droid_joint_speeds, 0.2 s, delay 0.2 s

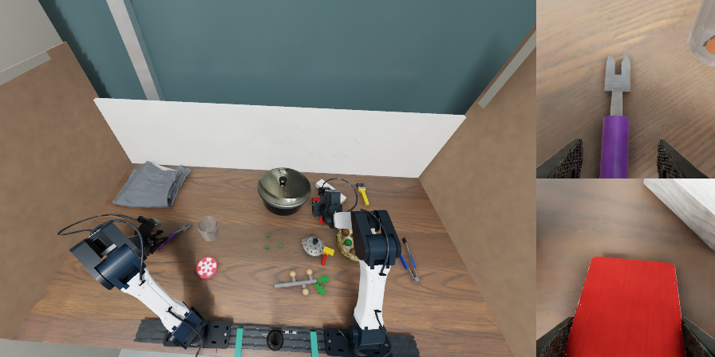R joints 6 125 68 16 -1 -1, 533 -192 26, 75 9 -66, 13 -99 1, 55. L joints 55 122 76 -50 54 95, 312 469 65, 63 -50 -59, -60 -80 3, 42. Camera -84 45 882, 67 1 -74, 5 -100 2

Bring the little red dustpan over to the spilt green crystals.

[0.02, -0.53, 0.31, -0.77, -0.02, 0.07, 0.54, -0.13, -0.56, 0.07, -0.63, 0.14, -0.47, 0.54]
